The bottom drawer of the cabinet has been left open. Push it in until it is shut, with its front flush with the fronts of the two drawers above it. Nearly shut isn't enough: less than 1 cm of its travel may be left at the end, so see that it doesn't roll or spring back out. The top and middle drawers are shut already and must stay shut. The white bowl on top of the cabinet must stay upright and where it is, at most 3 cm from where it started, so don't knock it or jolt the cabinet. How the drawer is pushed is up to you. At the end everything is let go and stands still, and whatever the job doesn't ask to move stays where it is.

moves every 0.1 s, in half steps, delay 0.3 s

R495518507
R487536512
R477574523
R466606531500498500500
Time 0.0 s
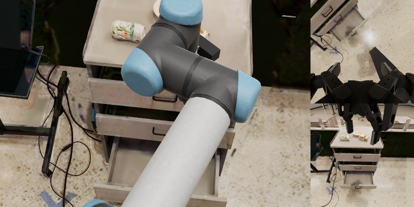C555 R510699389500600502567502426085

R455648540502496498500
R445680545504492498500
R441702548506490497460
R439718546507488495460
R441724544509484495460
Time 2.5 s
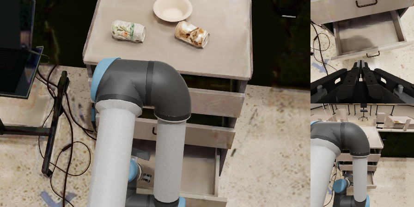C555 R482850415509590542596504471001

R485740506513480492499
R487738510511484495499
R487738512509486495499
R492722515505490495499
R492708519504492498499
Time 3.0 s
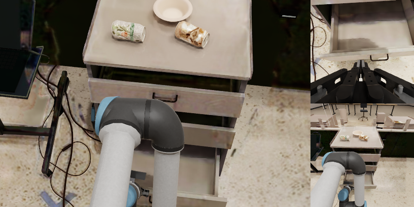C555 R480886418508586550598501482001

R497678525
R500652528
R499616526
R501586524
R500556516
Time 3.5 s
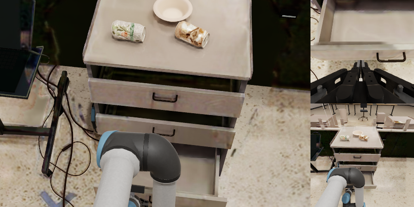C555 R479916422507584553599500487001

R501534508
R500520500
R500512496
R499508494
R499506494
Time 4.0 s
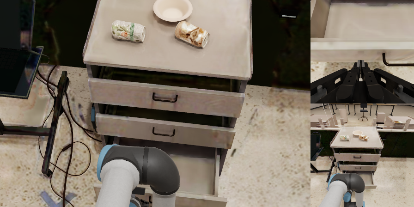C555 R480926425507584553599500487001

R499506494
R499504494
R500502496
hold
hold
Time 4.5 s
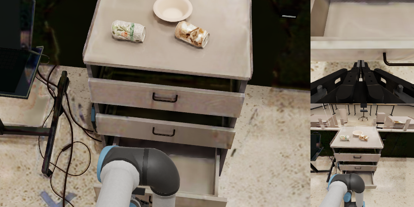C555 R480927425507585553599500487001

hold
R501504508
R502508514
R502512520
R503514524
R505512526
R503510528
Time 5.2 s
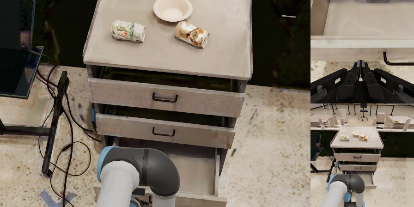C555 R480928425507585552599500487001

R503506528
R503504528
R504502534
R505500542
R507500558504500500499
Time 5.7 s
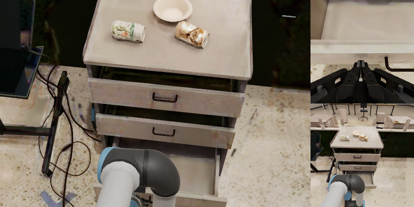C555 R480930429507585552599500487001

R509498575
R512496597508500499499
R514496613510500499499
R516494631512500499499
R518496643512500499499
